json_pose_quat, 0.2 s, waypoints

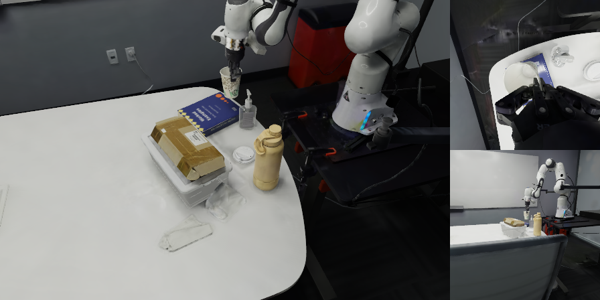R 332 -345 214, -3 -19 -98, 5 98 -19, 9. Camera 704 735 935, -21 -68 -70, -95 30 0
{"arm": {"position": [0.332, -0.345, 0.214], "rotation": [0.012, -0.027, -0.995, 0.097], "gripper": 0.009}}

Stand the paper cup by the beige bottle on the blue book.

{"arm": {"position": [0.353, -0.351, 0.183], "rotation": [0.004, -0.025, -0.995, 0.093]}}
